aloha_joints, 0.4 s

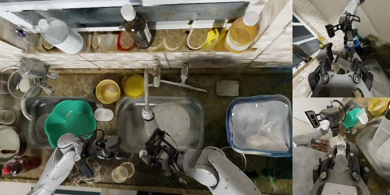R joints 71 -42 -60 -121 67 -23 31, 334 -33 308, 5 89 -45, 66 -37 -65, 27. L joints 62 -45 -63 -111 82 -34 43, 345 49 322, 2 -94 35, -71 -26 -65, 52. Camera 450 -194 1290, 9 16 -98, 3 -99 -16
[1.090, -0.786, -1.102, -1.944, 1.430, -0.587, 0.749, 0.43, 1.244, -0.737, -1.043, -2.106, 1.172, -0.409, 0.536, 0.22]

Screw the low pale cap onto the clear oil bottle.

[1.096, -0.781, -1.097, -1.946, 1.443, -0.586, 0.762, 0.39, 1.198, -0.752, -0.992, -2.066, 1.186, -0.473, 0.523, 0.13]
